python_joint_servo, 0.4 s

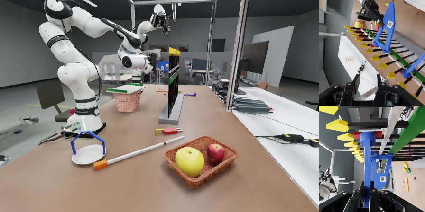R joints -6 -35 47 -158 145 119 -43, 356 -91 414, 36 93 -1, 0 -1 -100, 13. L joints -82 -27 31 -110 6 130 101, 425 123 653, 37 -60 -71, -37 60 -71, 39. Camera 556 -1301 454, -14 94 -32, 99 14 0
right.servo_j([-0.113, -0.608, 0.817, -2.753, 2.527, 2.073, -0.749])
right.gripper.move(0.013)
left.servo_j([-1.426, -0.478, 0.540, -1.920, 0.108, 2.270, 1.761])
left.gripper.move(0.039)

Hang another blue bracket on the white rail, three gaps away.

right.servo_j([-0.126, -0.583, 0.818, -2.744, 2.520, 2.056, -0.763])
right.gripper.move(0.000)
left.gripper.move(0.040)
